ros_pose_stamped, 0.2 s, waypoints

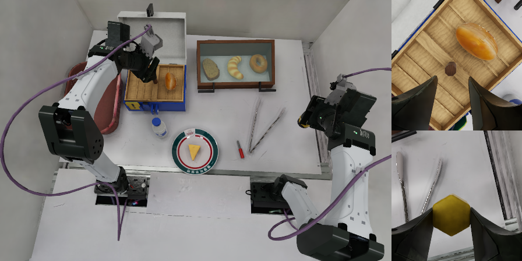R 258 -383 198, 67 -19 -72, -27 -96 0, 48. L 427 211 173, 47 -47 -75, -70 -71 1, 41. Camera -26 25 839, 31 0 -95, 5 -100 2
right_pose: {position: {x: 0.2578, y: -0.3828, z: 0.1981}, orientation: {x: 0.919, y: -0.125, z: 0.371, w: 0.051}}
right_gripper: {position: 0.0480}
left_pose: {position: {x: 0.4269, y: 0.2111, z: 0.1725}, orientation: {x: 0.866, y: -0.351, z: 0.327, w: 0.139}}
left_gripper: {position: 0.0410}

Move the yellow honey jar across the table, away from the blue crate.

right_pose: {position: {x: 0.2216, y: -0.4120, z: 0.1591}, orientation: {x: 0.891, y: -0.235, z: 0.375, w: 0.099}}
right_gripper: {position: 0.0050}
left_pose: {position: {x: 0.4285, y: 0.2111, z: 0.1753}, orientation: {x: 0.864, y: -0.352, z: 0.333, w: 0.137}}
left_gripper: {position: 0.0417}
